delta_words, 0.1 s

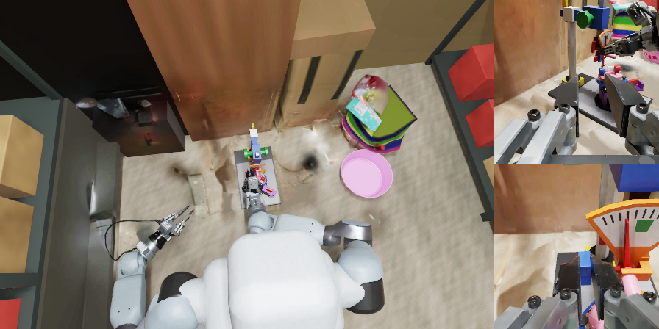R -10 1297 433, -14 42 90, 99 -1 15, 10. L -251 1208 239, 67 11 74, 74 0 -67, 22. Camera 1493, -1 94 34, 100 1 0

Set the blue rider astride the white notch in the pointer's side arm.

R right 1 down 3 tipaway 0 close 10 L right 0 tipaway 0 open 1
